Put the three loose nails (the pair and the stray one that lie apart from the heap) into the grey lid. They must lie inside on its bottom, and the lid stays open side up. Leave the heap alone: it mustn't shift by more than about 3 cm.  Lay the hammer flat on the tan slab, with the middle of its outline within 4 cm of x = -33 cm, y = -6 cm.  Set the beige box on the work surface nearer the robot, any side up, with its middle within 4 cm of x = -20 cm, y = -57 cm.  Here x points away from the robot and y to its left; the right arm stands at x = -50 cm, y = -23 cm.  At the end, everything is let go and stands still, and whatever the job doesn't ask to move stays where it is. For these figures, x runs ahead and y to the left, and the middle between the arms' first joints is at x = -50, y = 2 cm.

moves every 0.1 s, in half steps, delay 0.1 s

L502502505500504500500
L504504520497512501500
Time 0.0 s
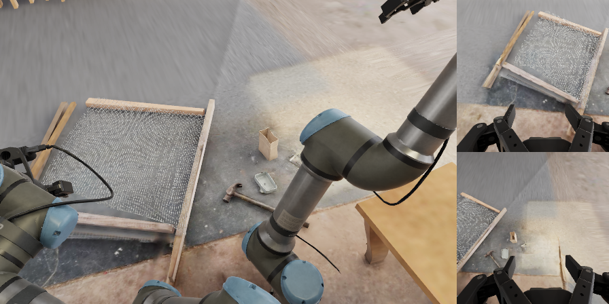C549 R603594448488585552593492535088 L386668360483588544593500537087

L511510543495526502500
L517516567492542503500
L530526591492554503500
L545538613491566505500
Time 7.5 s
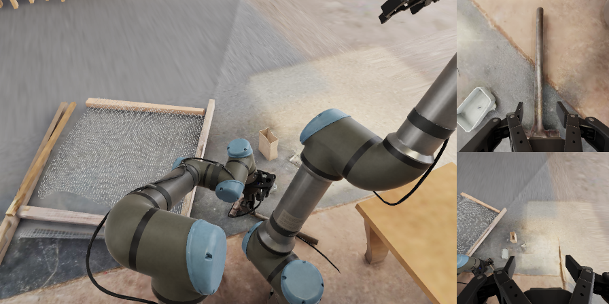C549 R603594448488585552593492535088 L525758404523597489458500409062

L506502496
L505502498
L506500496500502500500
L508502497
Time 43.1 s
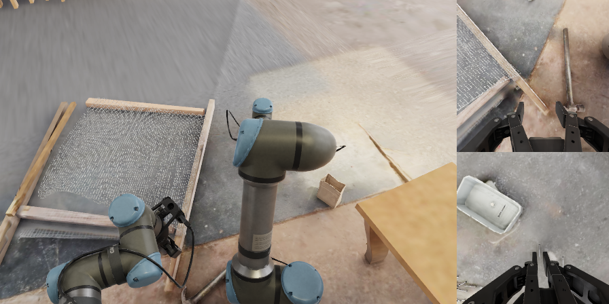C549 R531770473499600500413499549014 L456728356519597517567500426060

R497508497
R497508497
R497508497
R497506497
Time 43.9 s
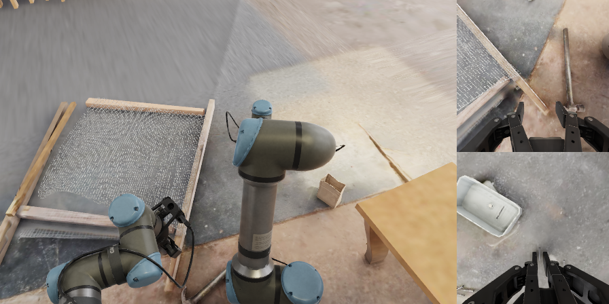C549 R531771473499600500413499549014 L456728356519597517567500426060

R499508497
R501506498
R500504500
hold
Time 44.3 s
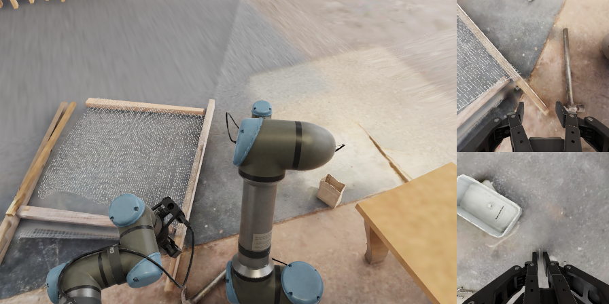C549 R531772472499600500413499549014 L456728356519597517567500426060

hold
hold
hold
R500502500
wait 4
R499502497500500500486
R499502497500500500486
R499502497500500500487
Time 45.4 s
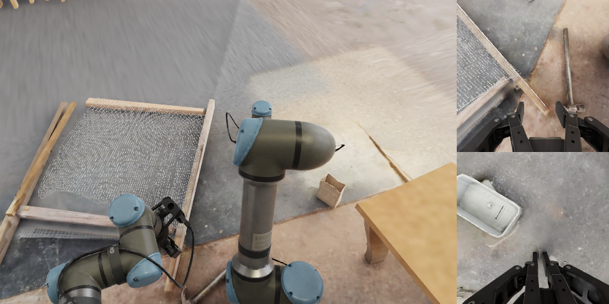C549 R531772473499600500413500549007 L456728356519597517567500426060

hold
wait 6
R503462488
R506424478
R516406450500510500499
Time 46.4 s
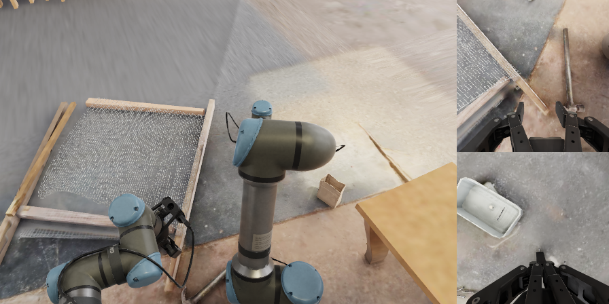C549 R531769471499600500413500549001 L456728356519597517567500426060

R523420427500522500499
R518454442500520500499
R508480477501508498499
hold
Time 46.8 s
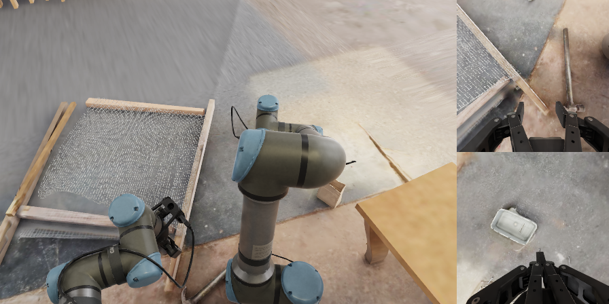C549 R534757461499600500418500557001 L456728356519597517567500426060

hold
hold
hold
R502502490500508500499
R512506464500528500499
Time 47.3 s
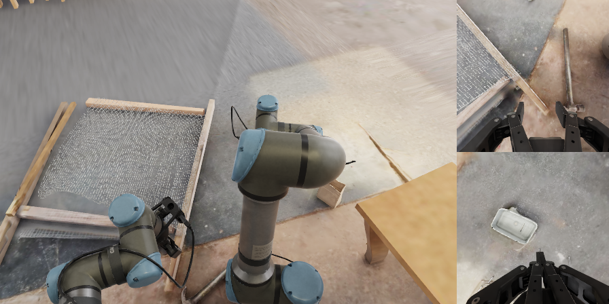C549 R534757461500600500418500557001 L456728356519597517567500426060

R525512432502552501499
R533516410502568501499
R532518402502572501499
R524518410500564500499
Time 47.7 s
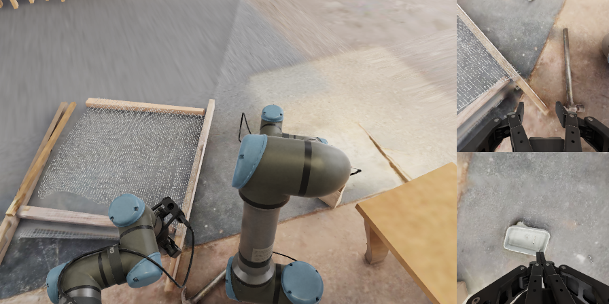C549 R538760449500600500441500580001 L456728356519597517567500426060

R515512439500544500499
R506504472500520500499
R503498495500506500499
hold
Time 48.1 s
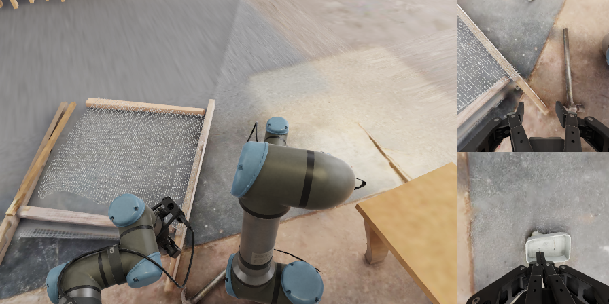C549 R541762439500600500462500593001 L456728356519597517567500426060

hold
hold
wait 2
R501510503
R501524503
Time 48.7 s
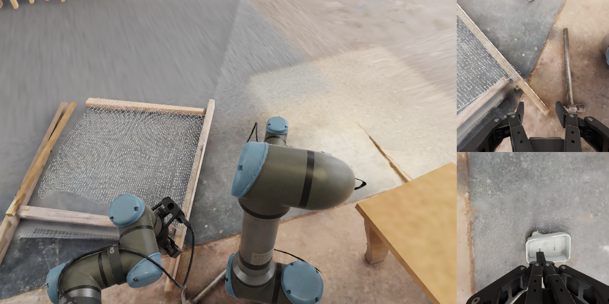C549 R541762439500600500463500593001 L456728356519597517567500426060

R500534500
R499536497
R499536497
R498526499
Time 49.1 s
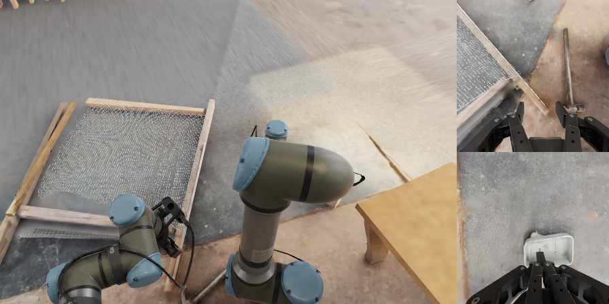C549 R541767439500600500463500593001 L456728356519597517567500426060

R497516497500500500514
R499506497
R499504497500500500506
R499502497500500500494
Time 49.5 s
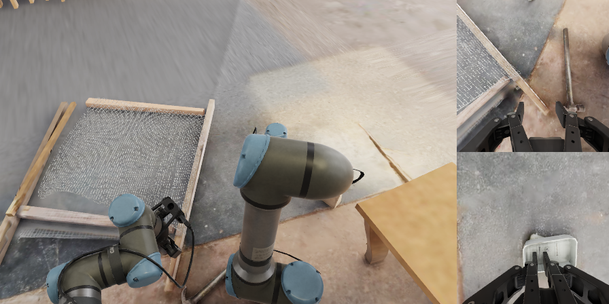C549 R541769439500600501463499593014 L456728356519597517567500426060

R499500497500500500493
hold
R498476499
R498452499
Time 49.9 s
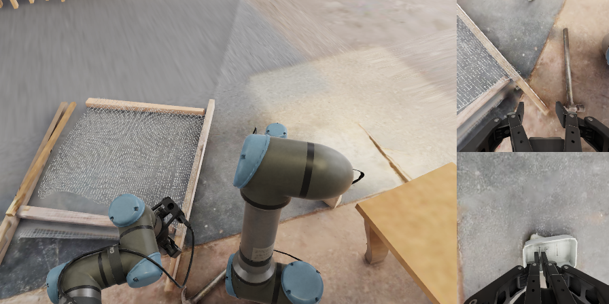C549 R541769439500600501463499593008 L456728356519597517567500426060

R488428536500488500506
R476424571500476500506
R479452561500480500506
R490484522498492499500
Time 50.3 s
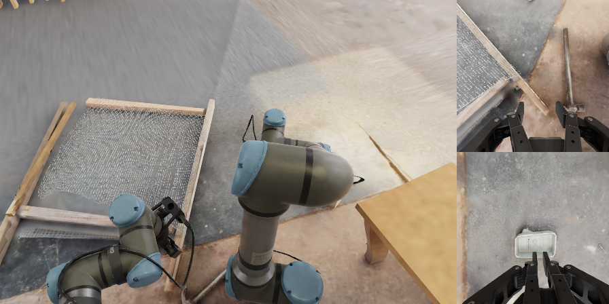C549 R538757447500600501455499589014 L456728356519597517567500426060

R499504497
hold
hold
hold
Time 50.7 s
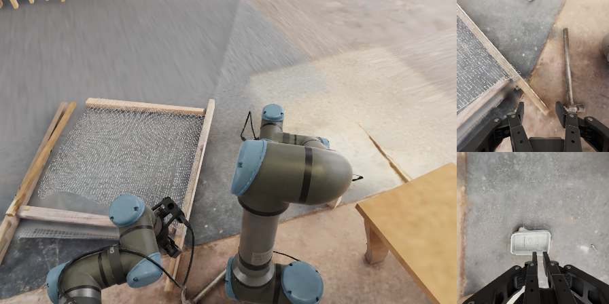C549 R538756448500600500454500589014 L456728356519597517567500426060

R498504510500494500500
R492506541500482500500
R482510582500464500500
R470516616499448502500
R459526631499438502500
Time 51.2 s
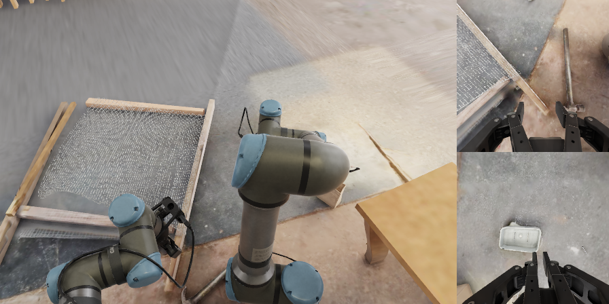C549 R536757458500600500441500581014 L456728356519597517567500426060

R452536632500436500500
R451542620500442500500
R457538597500452500500
R470528561500468500500
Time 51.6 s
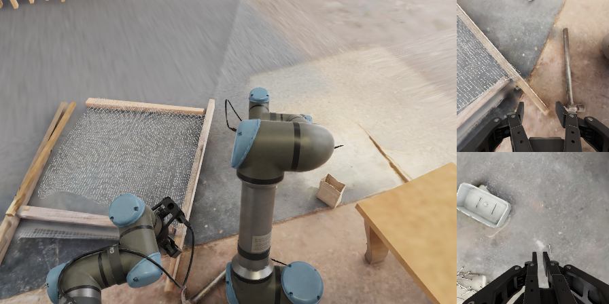C549 R527763481500600500415500553014 L456728356519597517567500426060

R484514526500486500500
R496504505
hold
hold
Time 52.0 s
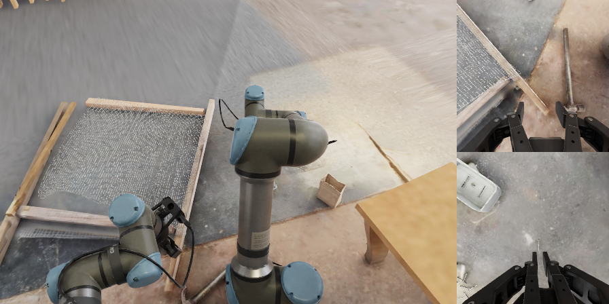C549 R525765486500600500410500544014 L456728356519597517567500426060

hold
R499512497
R497524492
R496534489
R495534487
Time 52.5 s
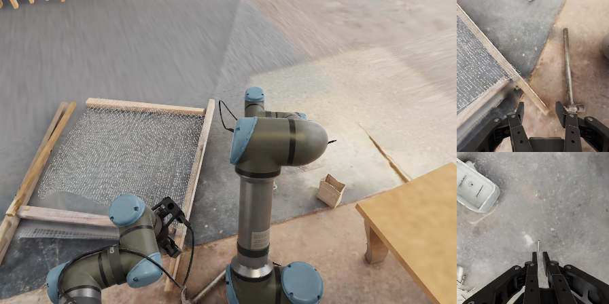C549 R524768486500600501410500544014 L456728356519597517567500426060

R494526489
R495518491
R497512497
R499510497
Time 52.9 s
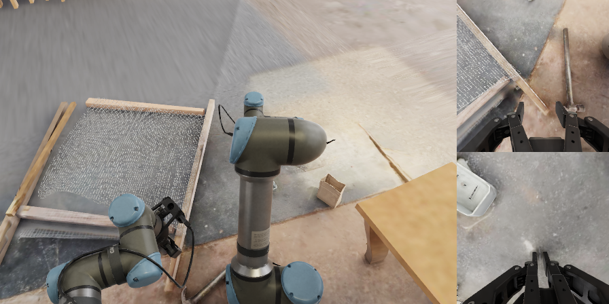C549 R524771484500600500410500544014 L456728356519597517567500426060

R499508497
R499506497
R499506497
R499504497500498500486
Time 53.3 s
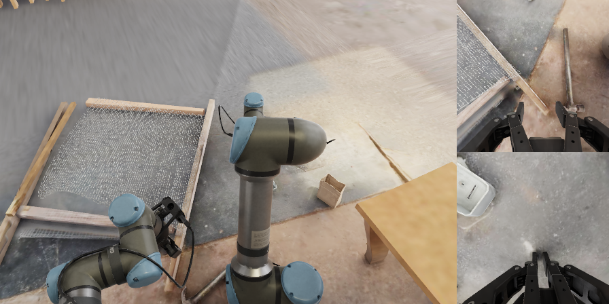C549 R524772484500600500410500544014 L456728356519597517567500426060

R498502499500498500486
R499502497500500500487
hold
hold
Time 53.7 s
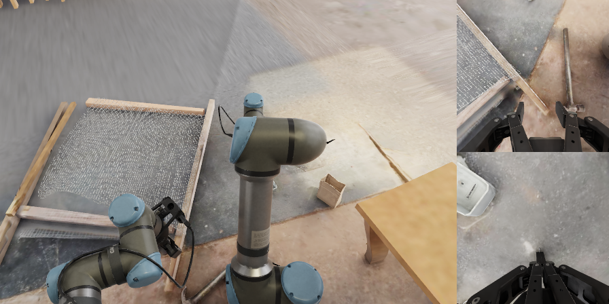C549 R524772484500600501410499544001 L456728356519597517567500426060

hold
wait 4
R503464488
R506424478
R516406450500510500499
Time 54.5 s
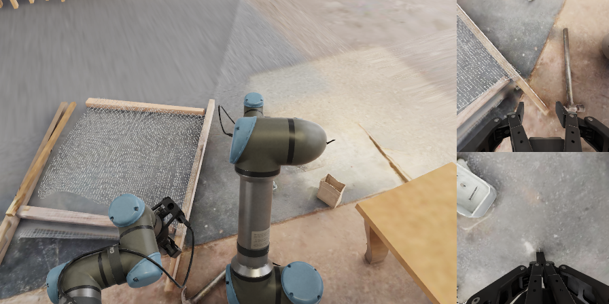C549 R524769483500600500410500544001 L456728356519597517567500426060

R525420428500522500499
R522456444500520500499
R511478476500508500499
R502498501
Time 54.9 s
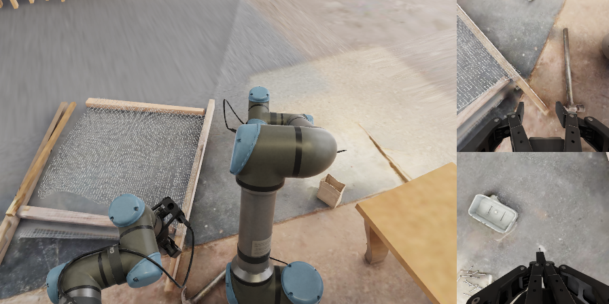C549 R527757474500600500415500553001 L456728356519597517567500426060

hold
hold
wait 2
R504502491500506500499
R514504469500518500499
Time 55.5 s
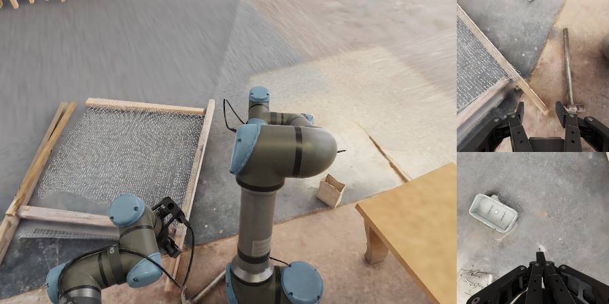C549 R527757474500600500415500553001 L456728356519597517567500426060

R528508440500536500499
R537508416500552500499
R540512399500562500499
R537514392500564500499
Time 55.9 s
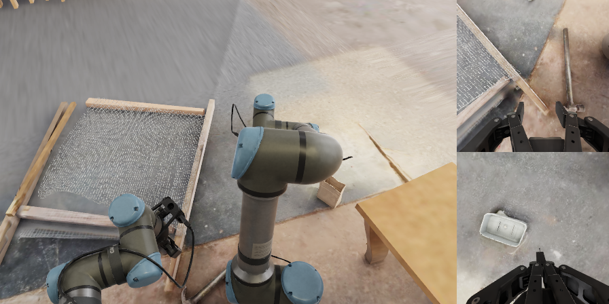C549 R532759462500600500430500572001 L456728356519597517567500426060

R532516398500558500499
R523514416500548500499
R514510445501532498499
R505504474501514498499
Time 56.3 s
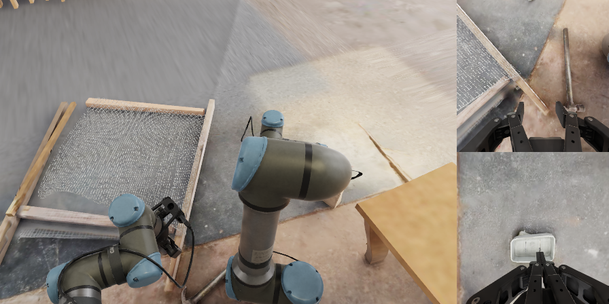C549 R538761445500600500459500591001 L456728356519597517567500426060

R502500492
hold
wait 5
R500512500
R503524499
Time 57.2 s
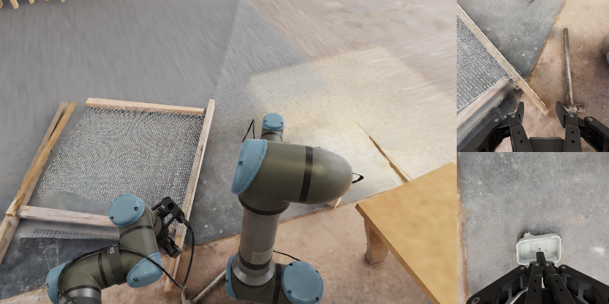C549 R538762443500600500462500593001 L456728356519597517567500426060

R503534499
R503534497
R501534498
R501526498
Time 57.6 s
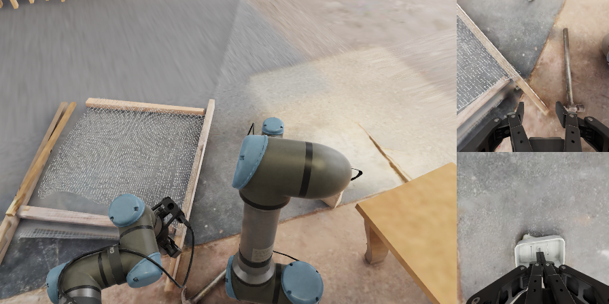C549 R538767443500600500462500593001 L456728356519597517567500426060

R500514500500502500514
R500506500
R500502500500500500506
R500502500499500502494
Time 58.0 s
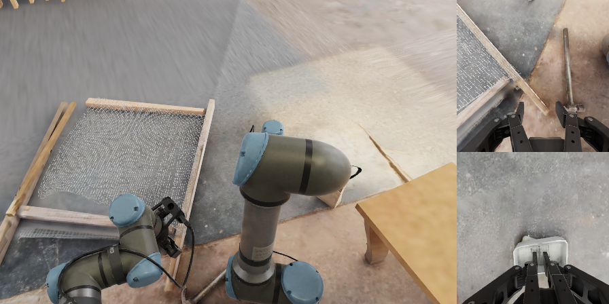C549 R538769443500600500463500593015 L456728356519597517567500426060

R500500500499500502493
R500498500
R501474503
R501450503
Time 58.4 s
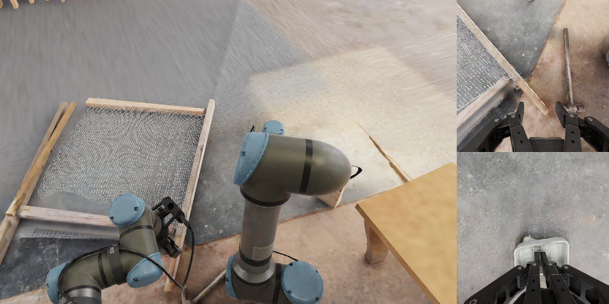C549 R538769442500600500463500593008 L456728356519597517567500426060

R501408503503500499540
R501382503501500498540
R500364504501500498540
R500366504500500500540
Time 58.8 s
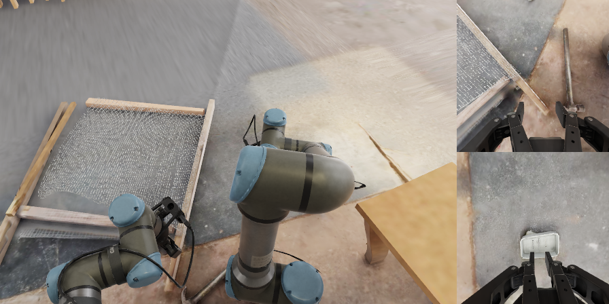C549 R539752442500600500463500593029 L456728356519597517567500426060

R499416502502500501540
R501464503502500501540
R501500503500500500527
R501500503500500500515
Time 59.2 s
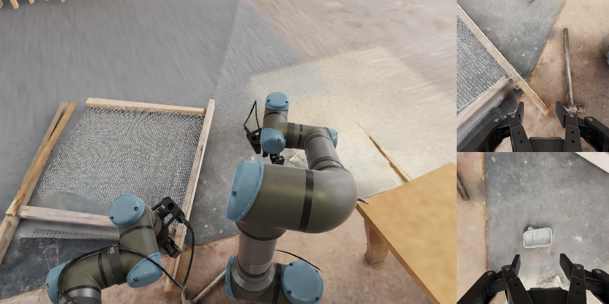C549 R538739442500600500463500593079 L456728356519597517567500426060

hold
hold
hold
hold
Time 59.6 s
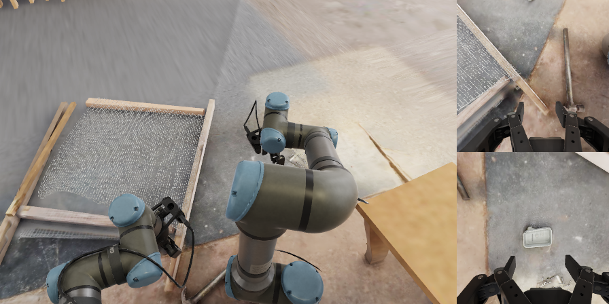C549 R539739442500600500463500593087 L456728356519597517567500426060

hold
hold
hold
hold
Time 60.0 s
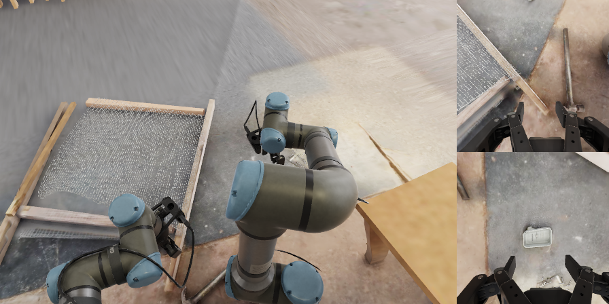C549 R539739443500600500463500593087 L456728356519597517567500426060

hold
hold
hold
hold
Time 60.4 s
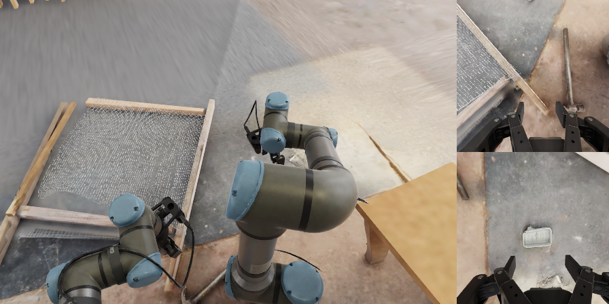C549 R539739443500600500463500593087 L456728356519597517567500426060

hold
hold
hold
hold
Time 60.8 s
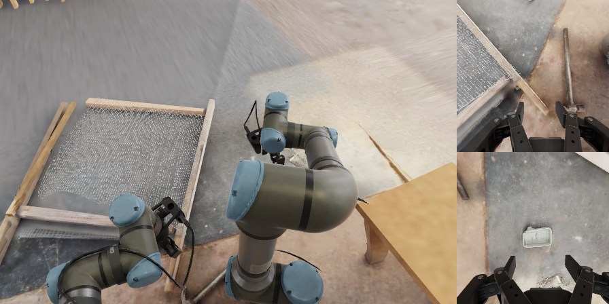C549 R539739443500600500463500593087 L456728356519597517567500426060

done
